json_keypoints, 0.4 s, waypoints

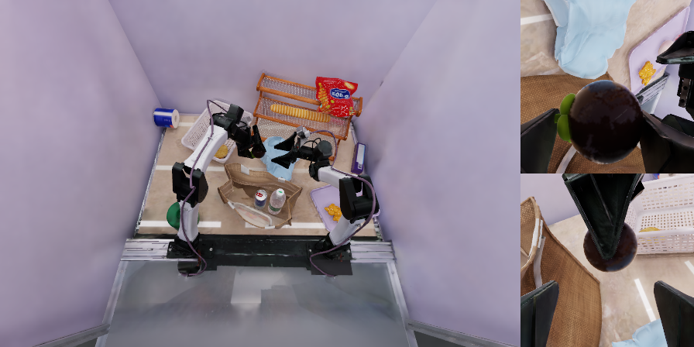R 381 -53 215, 20 98 8, 95 -17 -28, 85. L 395 28 192, 13 -65 -75, 8 -75 66, 67. Camera -108 49 967, 45 -4 -89, 0 -100 5
{"right": {"points": [357.6, -170.3, 205.5, 331.4, -44.2, 229.5, 430.8, -61.8, 200.4]}, "left": {"points": [379.1, 105.4, 282.7, 398.1, -4.7, 220.9, 391.2, 60.6, 163.8]}}

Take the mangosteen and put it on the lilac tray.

{"right": {"points": [357.6, -170.3, 205.5, 331.4, -44.2, 229.4, 430.7, -61.8, 200.3]}, "left": {"points": [376.1, 103.1, 285.8, 393.0, 1.3, 217.1, 388.8, 47.2, 175.9]}}
